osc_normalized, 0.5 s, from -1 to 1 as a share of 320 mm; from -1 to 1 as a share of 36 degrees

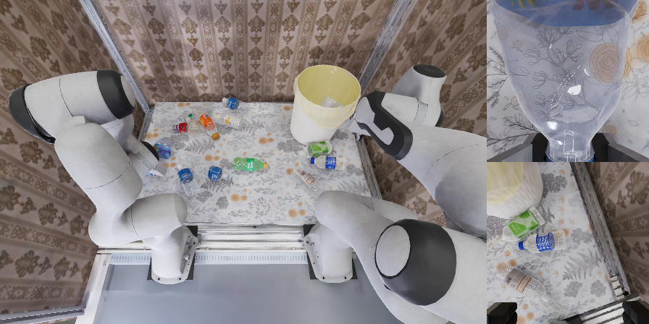R 272 -431 309, -2 -1 -100, -34 -94 2, 78. L 307 470 30, 0 0 -100, -27 -96 0, 30. Camera -169 6 952, 49 2 -87, 0 -100 -3

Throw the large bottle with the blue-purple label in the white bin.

[0.000, 0.000, 0.000, 0.000, 0.000, 0.000, -1.00, 0.048, -0.172, 0.222, 0.000, 0.000, 0.000, 0.36]
